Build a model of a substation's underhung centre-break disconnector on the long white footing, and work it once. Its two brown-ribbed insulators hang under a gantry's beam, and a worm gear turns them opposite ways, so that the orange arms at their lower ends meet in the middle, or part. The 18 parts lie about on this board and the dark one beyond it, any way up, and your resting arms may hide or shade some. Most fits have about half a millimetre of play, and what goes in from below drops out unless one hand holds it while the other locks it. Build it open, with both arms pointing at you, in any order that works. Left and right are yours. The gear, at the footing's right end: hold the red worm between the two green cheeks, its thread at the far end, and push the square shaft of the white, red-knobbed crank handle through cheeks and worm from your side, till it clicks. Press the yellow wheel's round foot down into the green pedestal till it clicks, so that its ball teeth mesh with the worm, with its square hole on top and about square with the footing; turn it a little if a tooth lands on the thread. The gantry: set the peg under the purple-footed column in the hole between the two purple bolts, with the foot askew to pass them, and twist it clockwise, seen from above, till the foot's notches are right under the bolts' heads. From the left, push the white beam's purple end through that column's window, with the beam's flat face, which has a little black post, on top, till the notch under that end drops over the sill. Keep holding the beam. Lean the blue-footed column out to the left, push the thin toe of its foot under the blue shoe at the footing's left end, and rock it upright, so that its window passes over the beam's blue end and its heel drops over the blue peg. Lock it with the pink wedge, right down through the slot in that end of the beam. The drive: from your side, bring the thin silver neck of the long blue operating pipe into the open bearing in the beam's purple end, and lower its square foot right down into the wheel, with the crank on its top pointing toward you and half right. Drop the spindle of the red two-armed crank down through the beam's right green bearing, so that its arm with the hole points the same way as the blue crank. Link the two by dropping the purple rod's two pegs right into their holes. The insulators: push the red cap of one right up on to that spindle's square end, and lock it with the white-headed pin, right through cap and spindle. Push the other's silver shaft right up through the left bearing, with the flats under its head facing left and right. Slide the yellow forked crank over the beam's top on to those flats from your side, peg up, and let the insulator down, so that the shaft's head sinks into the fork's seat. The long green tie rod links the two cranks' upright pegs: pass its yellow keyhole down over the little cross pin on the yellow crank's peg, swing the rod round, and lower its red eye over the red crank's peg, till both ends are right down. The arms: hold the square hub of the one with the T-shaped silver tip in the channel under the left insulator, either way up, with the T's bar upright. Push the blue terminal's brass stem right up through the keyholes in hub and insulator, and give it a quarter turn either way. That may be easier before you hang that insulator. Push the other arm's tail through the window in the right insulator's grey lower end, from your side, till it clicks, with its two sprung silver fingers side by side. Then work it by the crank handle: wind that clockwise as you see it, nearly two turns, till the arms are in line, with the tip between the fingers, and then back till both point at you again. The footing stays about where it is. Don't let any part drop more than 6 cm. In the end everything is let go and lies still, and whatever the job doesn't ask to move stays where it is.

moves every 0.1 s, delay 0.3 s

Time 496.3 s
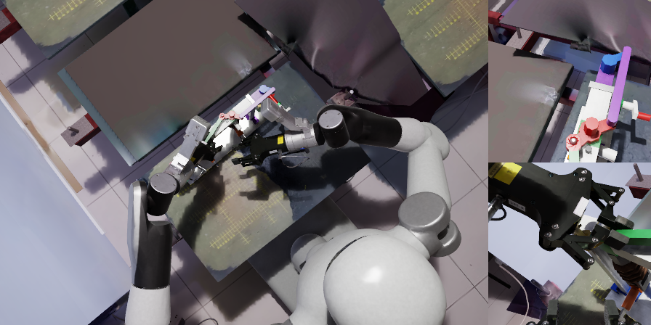C586 R496769277408535482503553585039e626784288 L479771290536571560586499449010e451728172

L500501499500500500514
L500501499500500500508
L500501500500500500506
hold
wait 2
